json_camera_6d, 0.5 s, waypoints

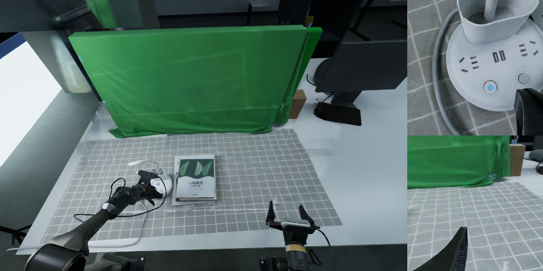R 311 271 660, 16 -64 75, 99 8 -14, 100. L -234 260 825, 16 22 96, 96 19 -20, 0. Camera 868, -3 -65 -76
{"right": {"position": [0.311, 0.271, 0.660], "rotation": [-0.026, -0.760, -0.650, 0.987, 0.084, -0.138], "gripper": 0.100}, "left": {"position": [-0.234, 0.260, 0.825], "rotation": [0.228, -0.957, 0.181, 0.961, 0.191, -0.200], "gripper": 0.000}}

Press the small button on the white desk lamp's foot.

{"right": {"position": [0.311, 0.271, 0.660], "rotation": [-0.026, -0.760, -0.650, 0.987, 0.084, -0.138], "gripper": 0.100}, "left": {"position": [-0.231, 0.258, 0.825], "rotation": [0.232, -0.956, 0.181, 0.959, 0.193, -0.206], "gripper": 0.000}}
